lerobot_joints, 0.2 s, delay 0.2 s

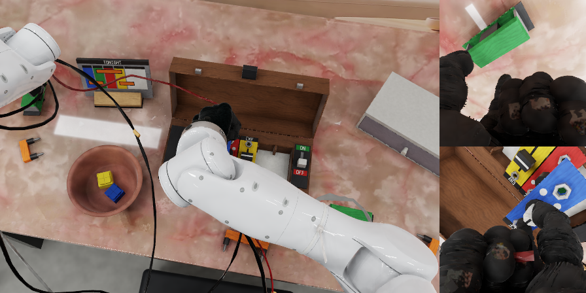R joints -48 -80 18 -96 -90 31 78, 434 30 143, 0 1 -100, -100 3 0, 14, tips 17 -131 195, 11 -160 194, 8 -122 129, 21 -120 123, 31 -118 111. L joints 2 -49 45 -57 -88 54 26, 530 503 99, 37 -14 -92, -13 97 -20, 45, tips -16 114 191, -14 174 195, -1 122 126, 9 123 120, 18 125 101. Camera 85 -24 957, 38 6 -93, 15 -99 0
{"right_j1.pos": -48.4, "right_j2.pos": -79.9, "right_j3.pos": 17.8, "right_j4.pos": -95.8, "right_j5.pos": -90.5, "right_j6.pos": 30.9, "right_j7.pos": 77.6, "right_grip.pos": 15, "right_thumb_x.pos": 17.5, "right_thumb_y.pos": -130.8, "right_thumb_z.pos": 195.2, "right_index_x.pos": 10.8, "right_index_y.pos": -160.2, "right_index_z.pos": 193.9, "right_middle_x.pos": 8.2, "right_middle_y.pos": -121.7, "right_middle_z.pos": 129.4, "right_ring_x.pos": 21.3, "right_ring_y.pos": -120.3, "right_ring_z.pos": 123.3, "right_little_x.pos": 31.5, "right_little_y.pos": -117.7, "right_little_z.pos": 111.0, "left_j1.pos": 1.5, "left_j2.pos": -48.8, "left_j3.pos": 44.9, "left_j4.pos": -57.2, "left_j5.pos": -88.0, "left_j6.pos": 53.8, "left_j7.pos": 26.0, "left_grip.pos": 48, "left_thumb_x.pos": -16.0, "left_thumb_y.pos": 114.1, "left_thumb_z.pos": 191.5, "left_index_x.pos": -14.4, "left_index_y.pos": 174.5, "left_index_z.pos": 194.7, "left_middle_x.pos": -0.9, "left_middle_y.pos": 122.0, "left_middle_z.pos": 125.6, "left_ring_x.pos": 8.8, "left_ring_y.pos": 123.0, "left_ring_z.pos": 119.9, "left_little_x.pos": 17.8, "left_little_y.pos": 124.8, "left_little_z.pos": 100.5}

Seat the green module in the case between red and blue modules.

{"right_j1.pos": -50.7, "right_j2.pos": -92.9, "right_j3.pos": 16.2, "right_j4.pos": -79.3, "right_j5.pos": -93.7, "right_j6.pos": 33.3, "right_j7.pos": 70.9, "right_grip.pos": 5, "right_thumb_x.pos": 17.3, "right_thumb_y.pos": -131.2, "right_thumb_z.pos": 195.0, "right_index_x.pos": 10.7, "right_index_y.pos": -160.5, "right_index_z.pos": 194.1, "right_middle_x.pos": 8.2, "right_middle_y.pos": -121.7, "right_middle_z.pos": 129.4, "right_ring_x.pos": 21.2, "right_ring_y.pos": -120.3, "right_ring_z.pos": 123.1, "right_little_x.pos": 31.5, "right_little_y.pos": -117.7, "right_little_z.pos": 111.0, "left_j1.pos": -0.3, "left_j2.pos": -49.9, "left_j3.pos": 49.3, "left_j4.pos": -57.4, "left_j5.pos": -91.8, "left_j6.pos": 51.9, "left_j7.pos": 26.2, "left_grip.pos": 50, "left_thumb_x.pos": -15.8, "left_thumb_y.pos": 114.0, "left_thumb_z.pos": 191.5, "left_index_x.pos": -14.2, "left_index_y.pos": 174.2, "left_index_z.pos": 194.6, "left_middle_x.pos": -0.9, "left_middle_y.pos": 122.0, "left_middle_z.pos": 125.6, "left_ring_x.pos": 8.8, "left_ring_y.pos": 123.0, "left_ring_z.pos": 119.8, "left_little_x.pos": 17.8, "left_little_y.pos": 124.9, "left_little_z.pos": 100.5}
